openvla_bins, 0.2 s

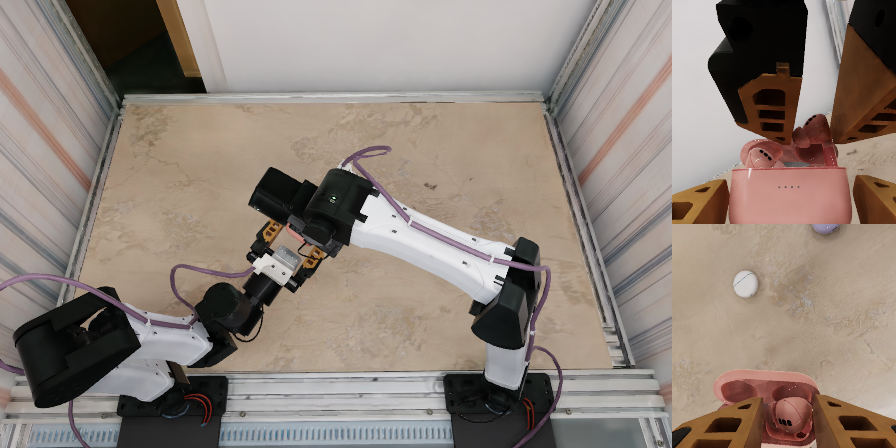R -30 -4 830, -5 -3 100, 81 58 6, 22. L -63 19 845, 55 -80 25, 82 57 -1, 60. Camera 962, -1 -49 -87

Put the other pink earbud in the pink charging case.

128 128 128 128 128 128 50 128 128 128 128 129 128 51
